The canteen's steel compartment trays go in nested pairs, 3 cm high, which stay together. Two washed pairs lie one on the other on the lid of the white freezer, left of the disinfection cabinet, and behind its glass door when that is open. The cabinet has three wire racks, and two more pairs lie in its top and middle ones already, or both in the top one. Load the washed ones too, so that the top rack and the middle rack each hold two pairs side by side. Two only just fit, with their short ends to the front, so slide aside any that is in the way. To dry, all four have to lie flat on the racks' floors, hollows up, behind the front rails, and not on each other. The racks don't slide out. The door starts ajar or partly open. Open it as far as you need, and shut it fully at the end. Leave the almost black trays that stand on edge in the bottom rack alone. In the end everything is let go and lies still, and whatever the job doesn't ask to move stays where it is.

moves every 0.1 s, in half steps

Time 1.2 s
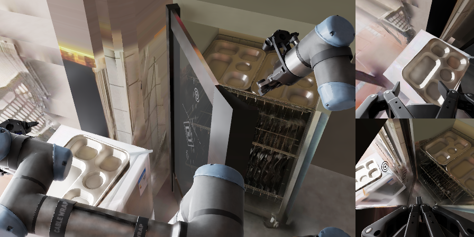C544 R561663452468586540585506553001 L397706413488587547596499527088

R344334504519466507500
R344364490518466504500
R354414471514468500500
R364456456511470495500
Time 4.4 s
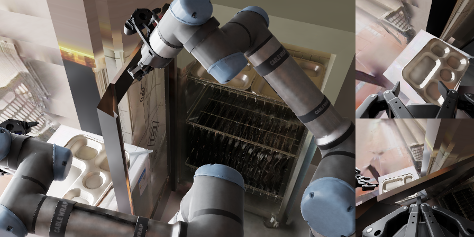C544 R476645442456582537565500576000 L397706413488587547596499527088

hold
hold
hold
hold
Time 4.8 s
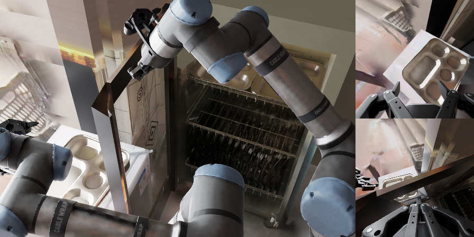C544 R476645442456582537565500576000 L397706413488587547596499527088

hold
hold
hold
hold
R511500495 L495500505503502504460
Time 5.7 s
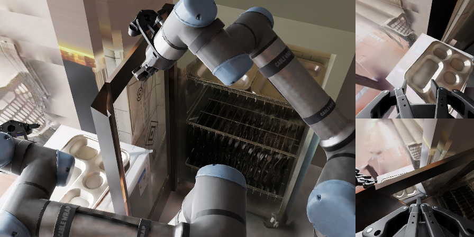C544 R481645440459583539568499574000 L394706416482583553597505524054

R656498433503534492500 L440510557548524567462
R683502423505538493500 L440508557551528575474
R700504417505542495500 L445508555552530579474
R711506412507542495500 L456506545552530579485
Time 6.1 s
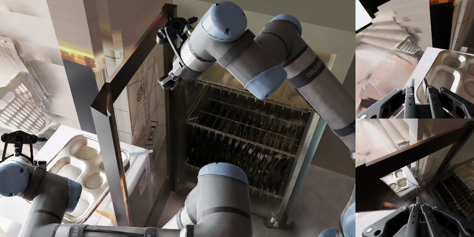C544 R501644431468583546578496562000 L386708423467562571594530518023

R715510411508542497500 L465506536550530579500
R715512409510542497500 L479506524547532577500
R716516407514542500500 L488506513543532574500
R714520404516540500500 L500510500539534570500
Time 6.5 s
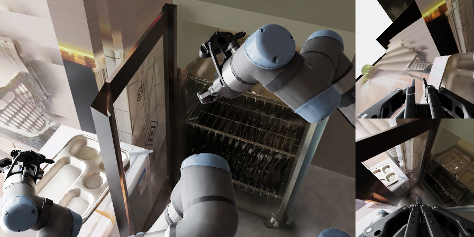C544 R527646420478581554588493547000 L382708426461534586582555515022

R714522404520540503500 L505512491538534567500
R714526406522536505500 L511518479534538565500
R715528409523534507500 L512524467532540563500
R714532417523530509500 L516536454528546562500
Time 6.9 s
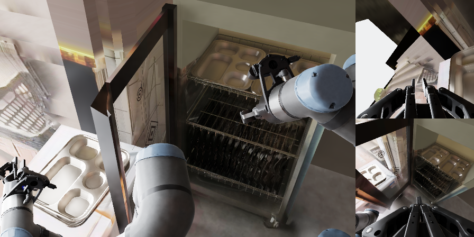C544 R553648408486576563594491532000 L382710424469511594566573514022

R714534423523526513500 L520544442524550562500
R693532438518520514500 L532560425512560566500
R674530450516516516500 L541572413501568573500
R636526465512510514500 L553596404480576576500
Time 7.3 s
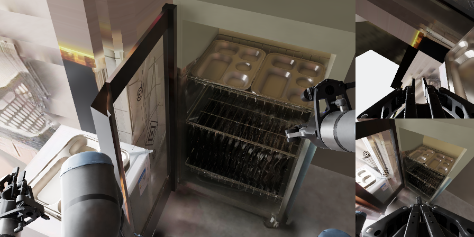C544 R574652400488570570597493523000 L384712418487497599550586509022

R604520477509506511500 L560616397464580580500
R566514486505504507500 L558628393450580578500
R539508493 L552634390440578577500
R521506497 L541622398439570569500
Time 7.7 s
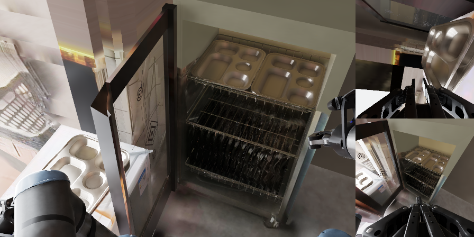C544 R586654397487567573598497520000 L392727405522516596512597481022

R510504499 L532610405442562561500
R506502499 L522584426452546546500
L513564443463534534500
L507540463475522521500
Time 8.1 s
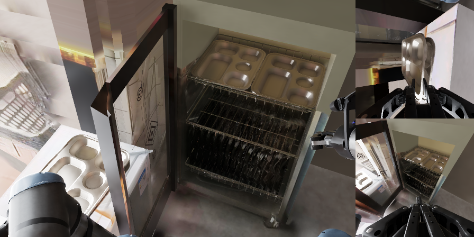C544 R587654397487567573598497520000 L396738395536541584486591461022

L503524478486514512500
L502512488493508507500
L501506494496504503500
hold
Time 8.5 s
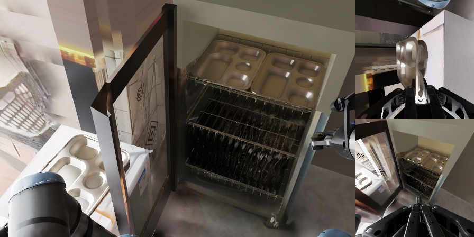C544 R587654397487567573598497520000 L396740393538546580481589458022

hold
hold
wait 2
L505506511502500500500
L510514519
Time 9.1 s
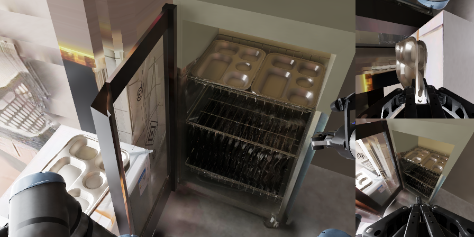C544 R587654397487567573598497520000 L396740393538547580480588457022

L517526539506500499500
L525536556506500497500
L528534564506500497500
L532530569504500497500
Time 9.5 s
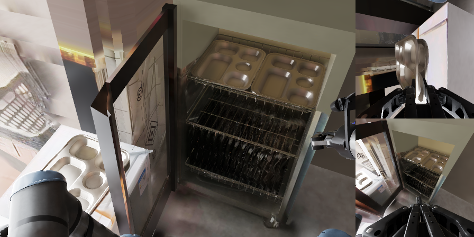C544 R587654397487567573598497520000 L398743398538546580480589459022

L530522562
L527514556
L519510539
L513506526
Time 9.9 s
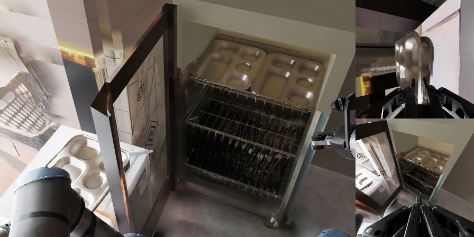C544 R587654397487567573598497520000 L402746406539545581481590460022

L506502515
L503500508
L501500504
hold
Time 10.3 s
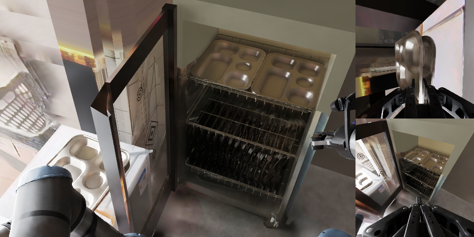C544 R587654397487567573598497520000 L402746407539544581481590460022

hold
hold
L500500500502500500478
L500500500502500500478
L500500498502500500478
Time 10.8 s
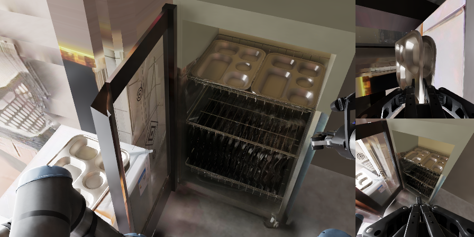C544 R587654397487567573598497520000 L402746407538544581481590460018

hold
L495500489502500498485
L490500481504500497485
L478500455513500494485
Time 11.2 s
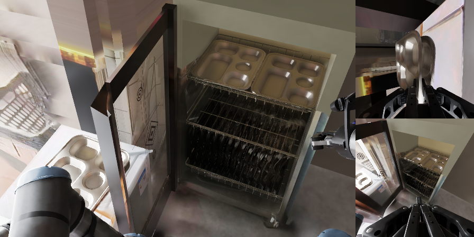C544 R587654397487567573598497520000 L402746407538543582481590461015

L468500431522500489490
L462498419535500482490
L459496414547500478490
L462496421554500473490
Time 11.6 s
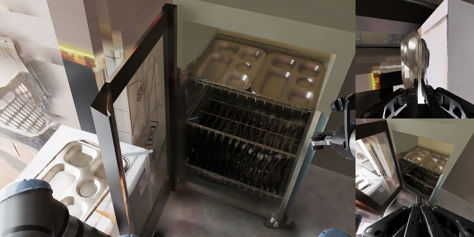C544 R587654397487567573598497520000 L398746398541530586487595473012

L465496427560500471488
L471496442552498474489
L478496455543498479490
L484498470528498487491
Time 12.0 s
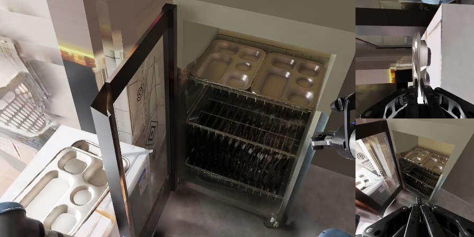C544 R587654397487567573598497520000 L395745391543506590497600494008

L490498481517500492492
L495498489509500495492
L497498494
L499498496
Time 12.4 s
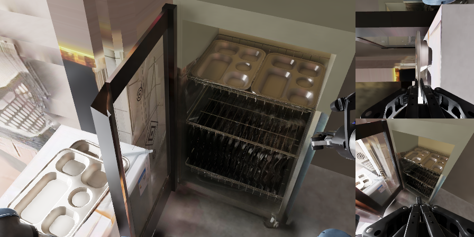C544 R587654397487567573598497520000 L394745389543501590500600499008

hold
hold
hold
L498500498500500500540
L498502498500500500540
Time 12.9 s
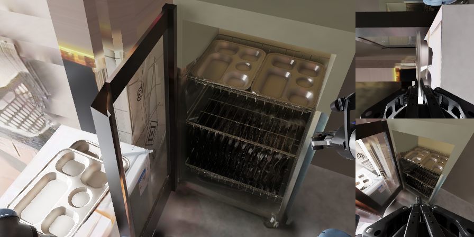C544 R587654397487567573598497520000 L394745389543500590500600500008

L498502500500502500540
L498502500500502500540
L496508503500506500528
L493514507500510500514
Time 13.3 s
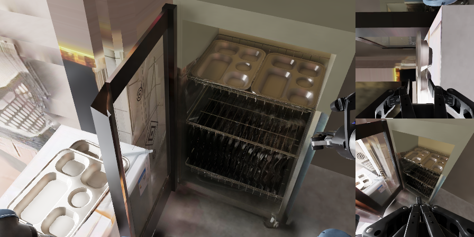C544 R587654397487567573598497520000 L393745389543500590500600500048

L492520517500514500500
L490524527500520500500
L501520542500518502500
L509514556500514502500
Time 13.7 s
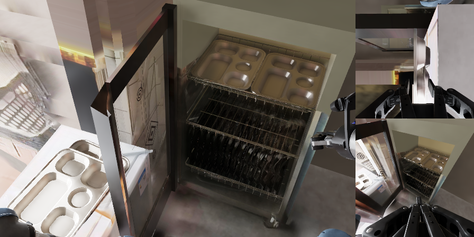C544 R587654397487567573598497520000 L393748391549500587501600500048

L515508556500510502500
L517504553500506502500
L513504538
L509502525
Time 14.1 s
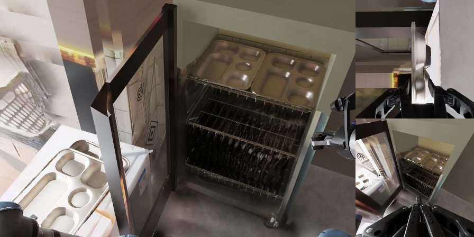C544 R587654397487567573598497520000 L394748397552500585500600500048

L506502515
L503502508
L501502504
hold
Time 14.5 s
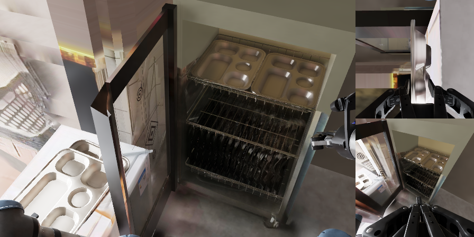C544 R587654397487567573598497520000 L395748399553500585500600500048

hold
hold
L502500502500500500460
L500498502500500500460
L500498500500500500460
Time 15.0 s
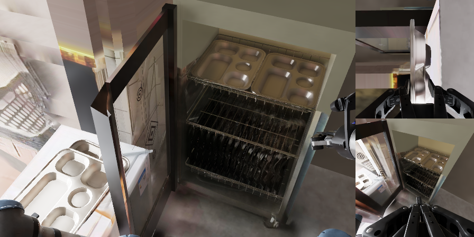C544 R587654397487567573598497520000 L395749399553500585500600500048

L500496500
L500496500500500500466
L500496500500500500469
L500488500500500500469
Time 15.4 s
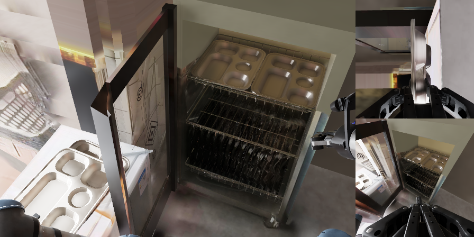C544 R587654397487567573598497520000 L395748399553500585500600500031

L500480500500500500469
L500452500
L500424502
L498392512
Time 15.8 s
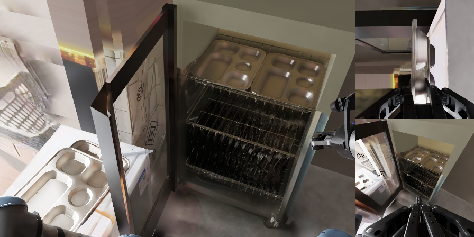C544 R587654397487567573598497520000 L395744399553500585499600500032

L497368522
L496344534
L495328542
L494334544
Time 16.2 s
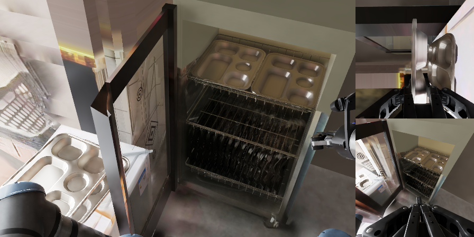C544 R587654397487567573598497520000 L394727402553500585500600500032

L495344542
L498376534
L499404526
L500438516
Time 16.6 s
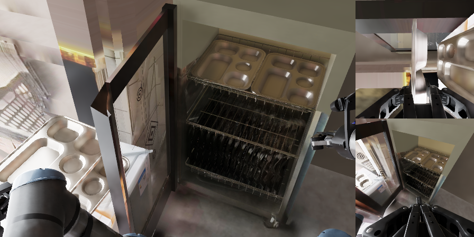C544 R587654397487567573598497520000 L394712406553500585500600500032

L499462510
L499478504
L500488502
L500492500
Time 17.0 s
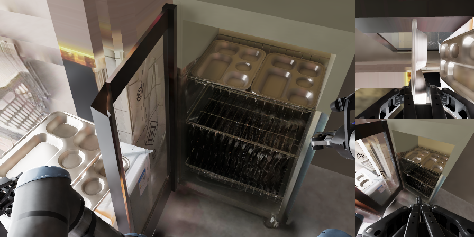C544 R587654397487567573598497520000 L394708408553500585500600500032

L500494500
L500496500
hold
hold
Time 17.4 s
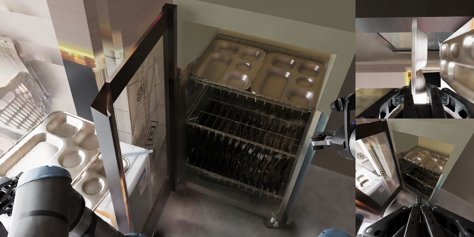C544 R587654397487567573598497520000 L394707408553500585500600500032

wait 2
L498486500
L496474498502500498490
L491436495506500497490
L487404490511500495490
L486356486515498494490
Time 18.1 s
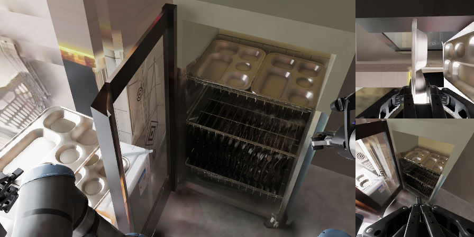C544 R587654397487567573598497520000 L393701407552498585501600502032

L484320482519498492490
L490290483521496491490
L494272483522496489490
L511262489524496487490
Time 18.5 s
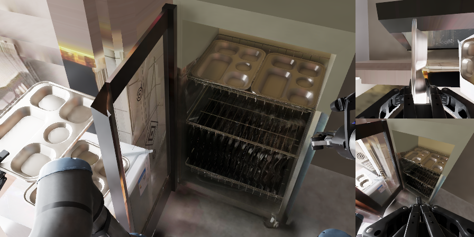C544 R587654397487567573598497520000 L391677405551488585505599511032

L525260493524496485490
L554266503522498485490
L577272510520498484490
L609288518518504486490
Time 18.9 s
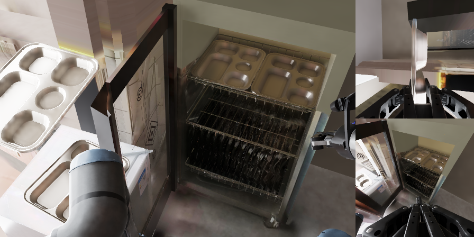C544 R587654397487567573598497520000 L396648405549477584511597520032

L632300521518508488490
L660320523515514494490
L679336523512518498490
L695356523508522501490
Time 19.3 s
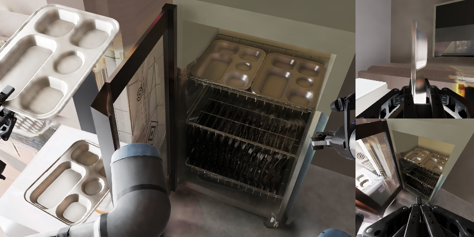C544 R587654397487567573598497520000 L414625408552470580515596525032

L705370524505526505490
L713384535501522506490
L716396546497518508490
L718414564493508509490
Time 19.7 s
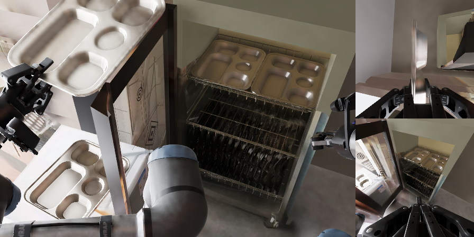C544 R587654397487567573598497520000 L439611413559471575515596525032

L716428580489500509490
L716450594485490510490
L717468602481484510490
L717492602476478511490
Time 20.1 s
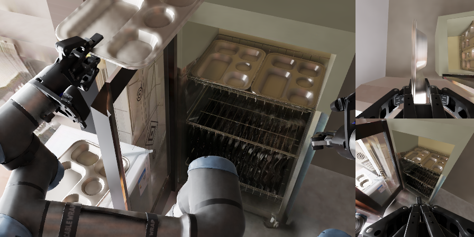C544 R587654397487567573598497520000 L465603424558478578511598519032

L719512601474474513490
L715546588470478514490
L712574576468482516490
L701612554468490516490
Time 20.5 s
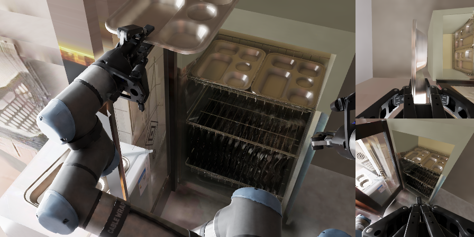C544 R587654397487567573598497520000 L491607436552491585504600508032

L687640538468496516490
L675664520472500515490
L664678511476504513490
L655686500482504512490
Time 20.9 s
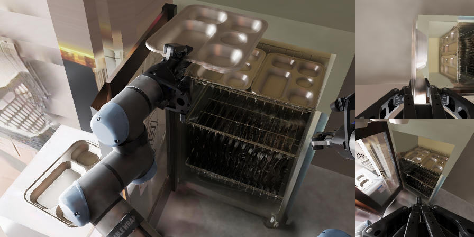C544 R587654397487567573598497520000 L513626440551506586498600494032

L650690493487504508490
L647694487491502507490
L644696480493502505490
L639698473
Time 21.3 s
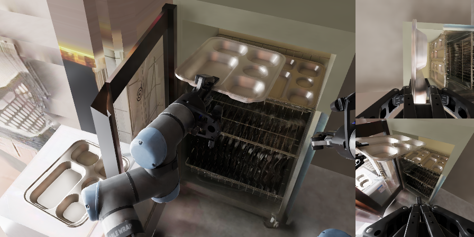C544 R587654397487567573598497520000 L531650439552512585495599489032

L635698467
L622682463498498502490
L608664461
L583628466
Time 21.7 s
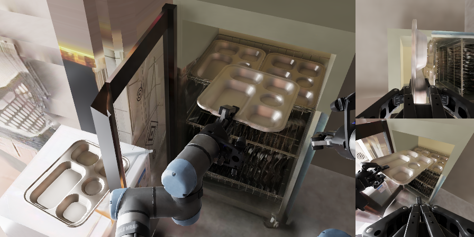C544 R587654397487567573598497520000 L546673436552514584494599487032

L560596471
L539560479
L522534487
L511516493
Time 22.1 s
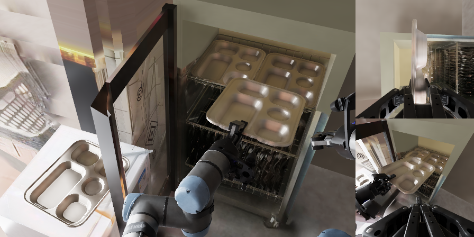C544 R587654397487567573598497520000 L551682433551514585494599487032

L504504497
hold
hold
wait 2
L504510502
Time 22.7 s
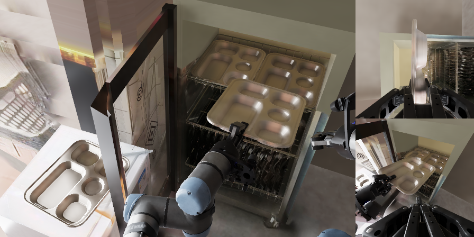C544 R587654397487567573598497520000 L552683433551514585494599487032

L505522505
L513560512498500500490
L518592518
L525640523
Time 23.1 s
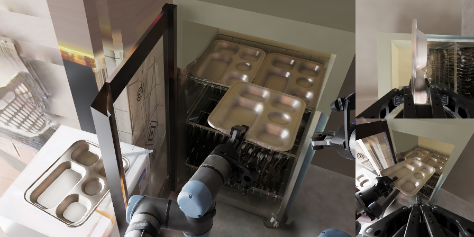C544 R587654397487567573598497520000 L553689434551514585494599487032

L529676528496500501490
L529706526
L527724524496498503490
L522734521
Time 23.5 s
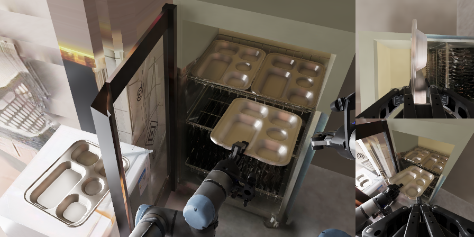C544 R587654397487567573598497520000 L557712438551516585493599486032

L518738518498494502490
L517732522
L519726527500494498490
L531692540501498496490
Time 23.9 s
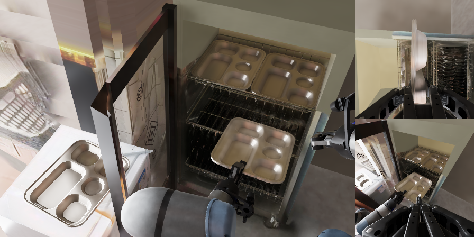C544 R587654397487567573598497520000 L559737441549517585493599485032

L542658550499502496490
L548612565
L553576575
L563552605
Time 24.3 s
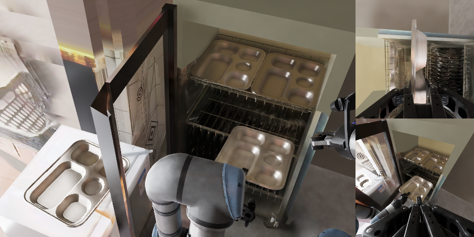C544 R587654397487567573598497520000 L564755447550516585495599484032

L572538630
L583532656496500501490
L589528673
L591522683494502501490
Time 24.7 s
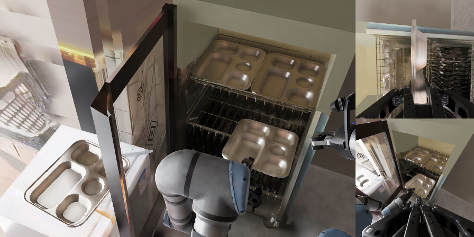C544 R587654397487567573598497520000 L574760466550517585495598483032

L593516687494502501490
L591512687494502503490
L589508687496502503490
L589508687496502503490
